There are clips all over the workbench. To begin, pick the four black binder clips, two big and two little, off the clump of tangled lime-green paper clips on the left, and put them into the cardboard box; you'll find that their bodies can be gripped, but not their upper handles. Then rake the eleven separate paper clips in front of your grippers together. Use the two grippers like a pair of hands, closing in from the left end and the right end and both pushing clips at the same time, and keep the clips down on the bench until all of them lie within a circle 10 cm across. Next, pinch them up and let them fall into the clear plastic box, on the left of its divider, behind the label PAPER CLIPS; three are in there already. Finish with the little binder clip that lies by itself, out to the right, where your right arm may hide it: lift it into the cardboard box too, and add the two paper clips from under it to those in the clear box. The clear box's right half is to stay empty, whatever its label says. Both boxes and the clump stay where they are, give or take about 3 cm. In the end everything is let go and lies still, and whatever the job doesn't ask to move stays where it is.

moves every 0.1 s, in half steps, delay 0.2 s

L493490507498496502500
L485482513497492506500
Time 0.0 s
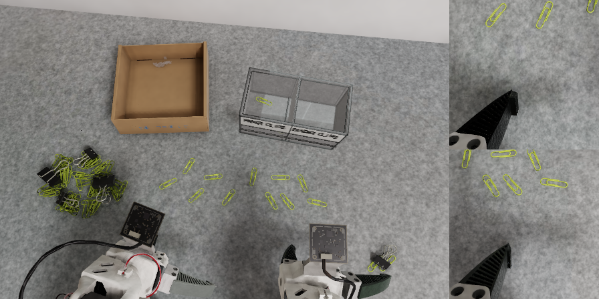C572 R522618250501587549600503493111 L472618253514589543594502465111

L476474520491488509487
L468474525487486509487
L462478529483482510480
L459484534481480508487
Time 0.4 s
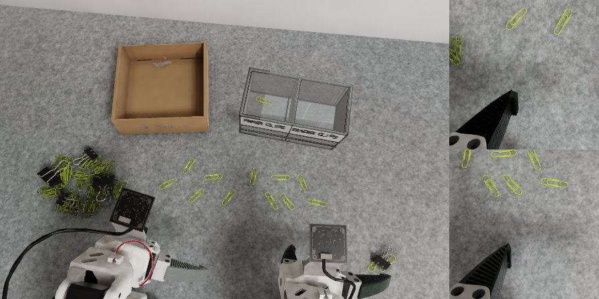C572 R522618250501587549600503493111 L468614256506592539596505473104

L453490536480478504479
L451494538478476502485
L449496539474476498477
L449496537471476495484
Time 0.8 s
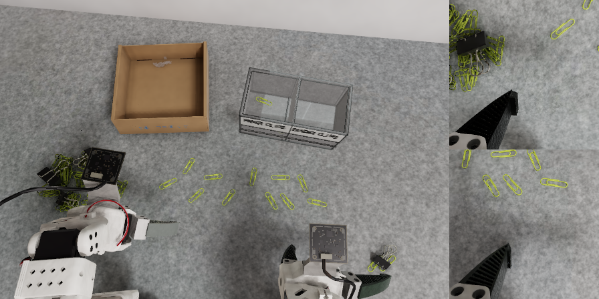C572 R522618250501587549600503493111 L459611263497597526599506488081

L451494536475474494478
L453494538479474494485
L463504531484480495484
L472514523488486495491
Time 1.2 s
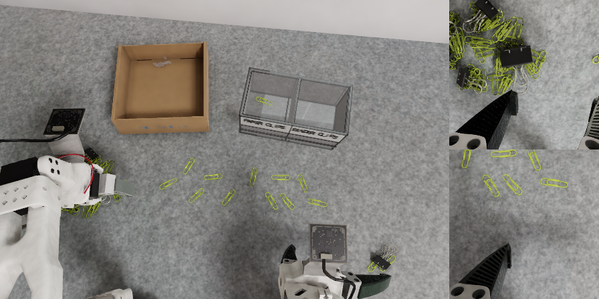C572 R522618250501587549600503493111 L448610271497600507600502505055

L487522509494492497495
L496526500
L502518498
L503512492494500499500
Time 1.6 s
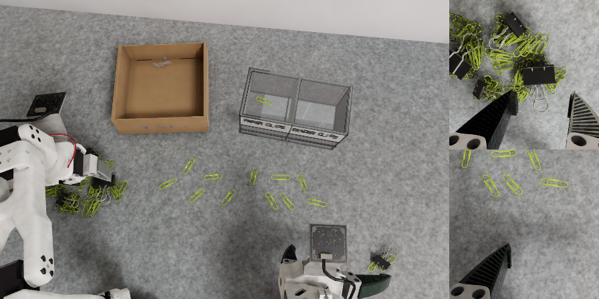C572 R522618250501587549600503493111 L443612275499600501599500512043

L504506496
L504506496
L504504496
L504504496
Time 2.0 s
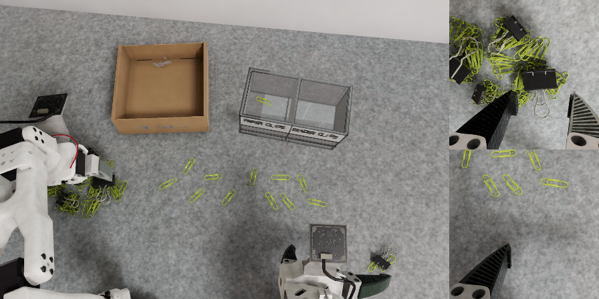C572 R522618250501587549600503493111 L443613275499600502599501512043

L502504496
L502504496
hold
hold
hold
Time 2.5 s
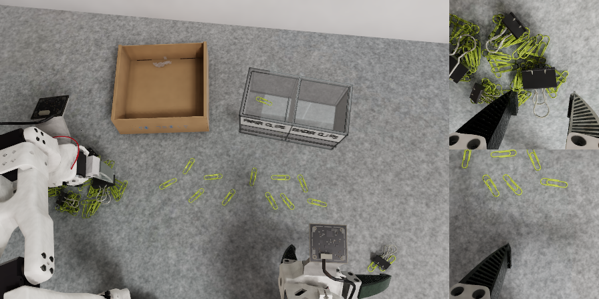C572 R522618250501587549600503493111 L443614275500600500599500512043

hold
L502506500500496500500
L506512499500492500500
L506522499500492500500
L506530499
L506526497
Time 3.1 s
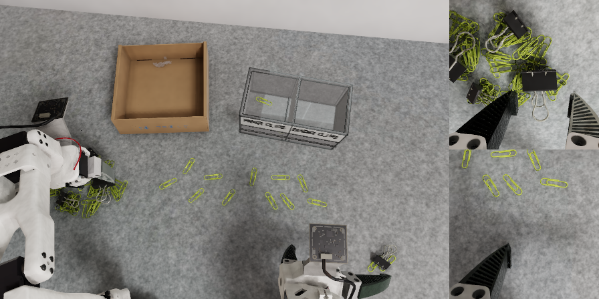C572 R522618250501587549600503493111 L443615275499600501599500517043

L504520498
L502510500500500500481
L502504498498500500481
L502500500500500500487
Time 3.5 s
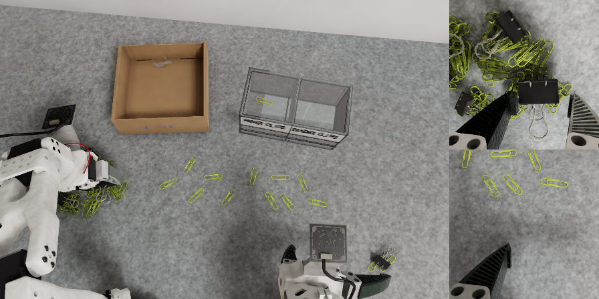C572 R522618250501587549600503493111 L444620275499600501598501518043

L502500500500500500492
L502500500500500500492
L500500500500502500492
hold
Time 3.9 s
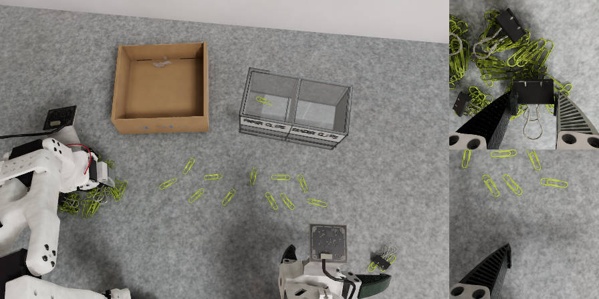C572 R522618250501587549600503493111 L444620274499600501598500519032

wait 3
L500482504
L501464506502500502490
L501460508
L499462512508500503490
L518462526504510502490
L534454541502518500490
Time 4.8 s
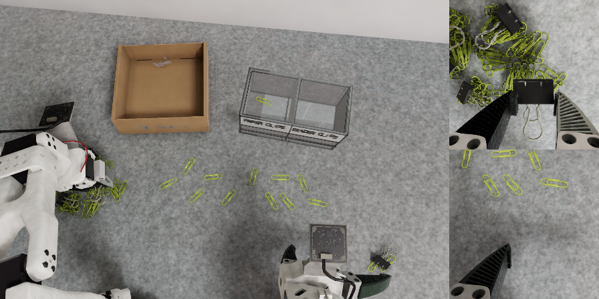C572 R522618250501587549600503493111 L445616274500600498598500518031

L543464552502524500490
L543476554502526500490
L541482557512526501490
L537482557522526502490
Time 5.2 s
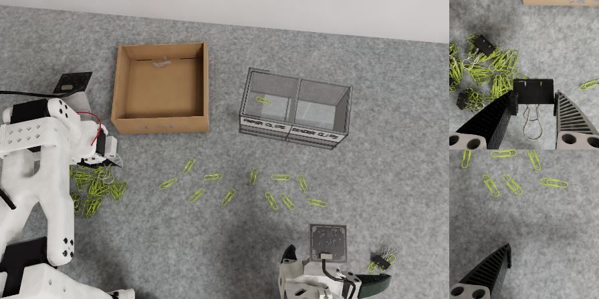C572 R522618250501587549600503493111 L452609282500600498600500504031

L530484566536520503490
L525484578549514504490
L513490583554508503490
L505498584554504501490
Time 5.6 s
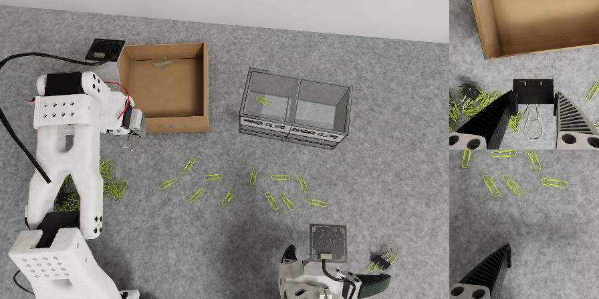C572 R522618250501587549600503493111 L459607292499599511600502491031

L500510564540500500490
L500522546526500500490
L500540526510500501490
L499556508496500500490
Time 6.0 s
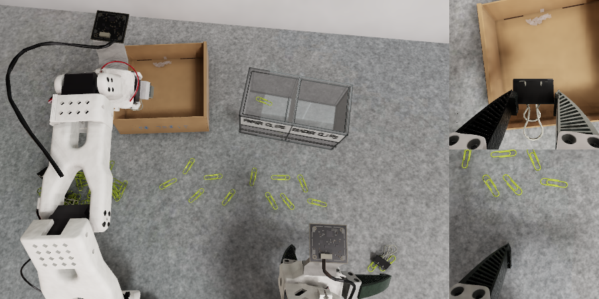C572 R522618250501587549600503493111 L460606310498587549599508490031

L500556498490500501490
L500546496492500501490
L500522500498500500514
L500506500500500500510
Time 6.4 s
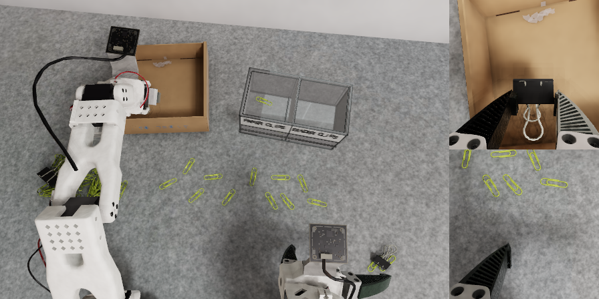C572 R522618250501587549600503493111 L460617312498588548599507490031

L500500500500500500507
hold
hold
hold
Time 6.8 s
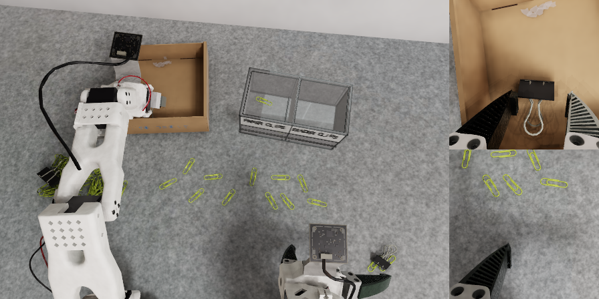C572 R522618250501587549600503493111 L460619312499588547599507490041

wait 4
L499480494
L499462486
L486446473496504504500
L475442462491508509500
L458466454477524516500
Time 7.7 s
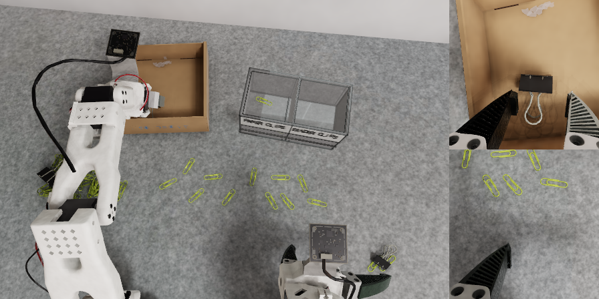C572 R522618250501587549600503493111 L460615310499589546599508488041

L439490449468536521500
L431498448466542519489
L433502448467546513489
L437504449471544509492
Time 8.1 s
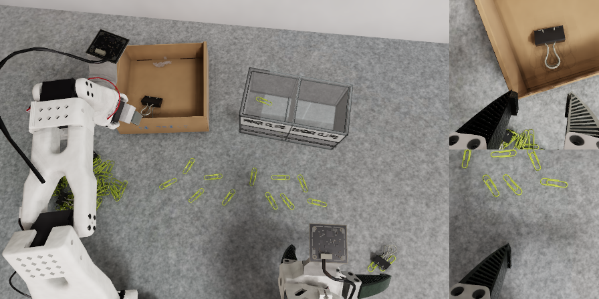C572 R522618250501587549600503493111 L452609299496596529592515464039

L439502451476542504500
L455510464484528501500
L470520477488516499500
L485524491492508499500
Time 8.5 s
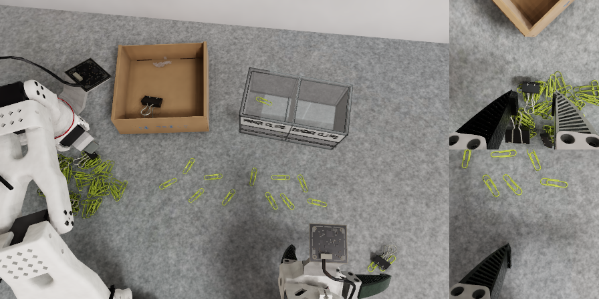C572 R522618250501587549600503493111 L440610289496599511574510434030

L490524499
L494512505
L494502503
L494498503
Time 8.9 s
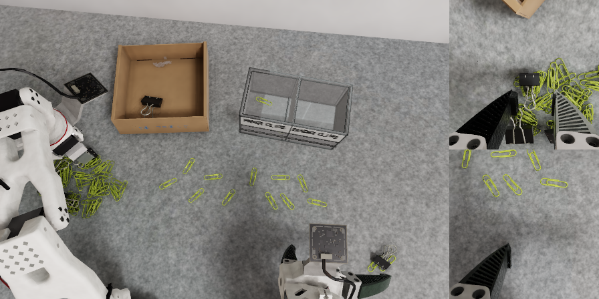C572 R522618250501587549600503493111 L438614286498600504571504429030

L496498500
L494498501
L494500501
L496500500
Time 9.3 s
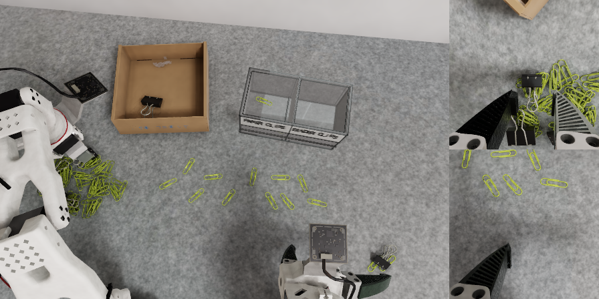C572 R522618250501587549600503493111 L438614287498600505571505429030

hold
hold
L504506502
L506512501498496500500
L508520499496496498500
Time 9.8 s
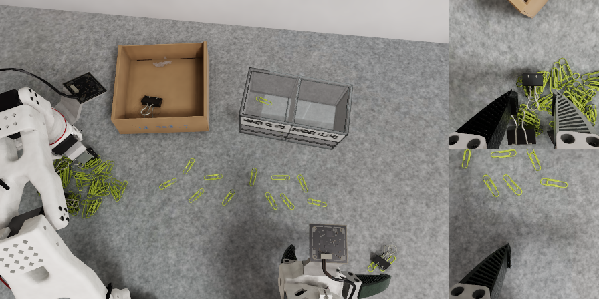C572 R522618250501587549600503493111 L437614287497600506571506430030

L508528497494498497500
L506526497494498497500
L506522497
L504512500498500498481
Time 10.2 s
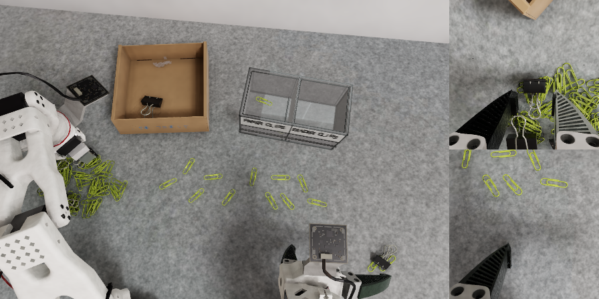C572 R522618250501587549600503493111 L437618287498600504571504430030

L506504497496500498481
L504502500498500500487
L504502500500500500493
L504502500500500500493
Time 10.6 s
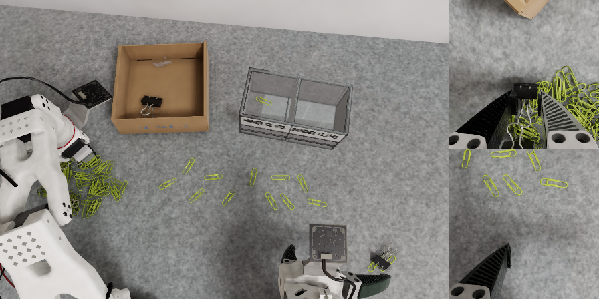C572 R522618250501587549600503493111 L437620287499600503572503430018

L504500500500500500493
hold
hold
hold
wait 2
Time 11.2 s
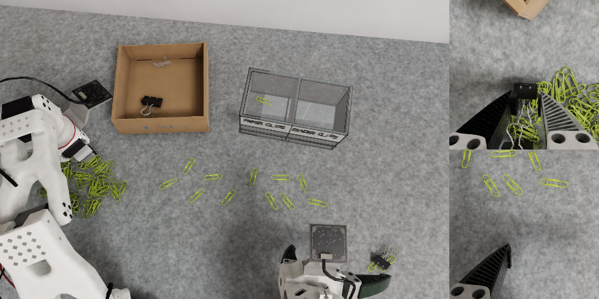C572 R522618250501587549600503493111 L438620287499600503572503430018

hold
L502482500
L502464500504500502490
L501458506508500503490
